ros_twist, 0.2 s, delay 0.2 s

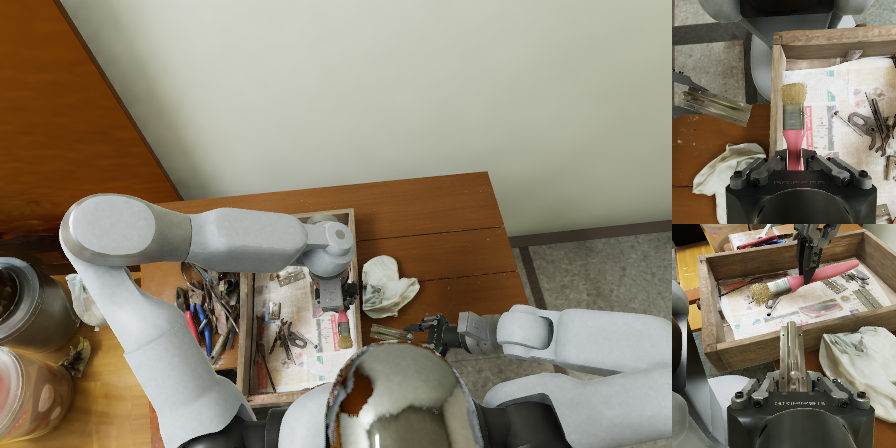R 211 -117 129, 19 64 -75, 96 -29 0, 32. L 276 25 157, -13 -11 -99, -2 99 -11, 18. Camera -1 56 1182, 44 -3 -90, -6 -100 0

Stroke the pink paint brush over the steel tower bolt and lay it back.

right_twist: {linear: {x: 0.000, y: 0.000, z: 0.000}, angular: {x: 0.00, y: 0.00, z: 0.00}}
right_gripper: {position: 0.000}
left_twist: {linear: {x: -0.028, y: 0.011, z: -0.144}, angular: {x: -0.16, y: 0.17, z: -0.43}}
left_gripper: {position: 0.000}
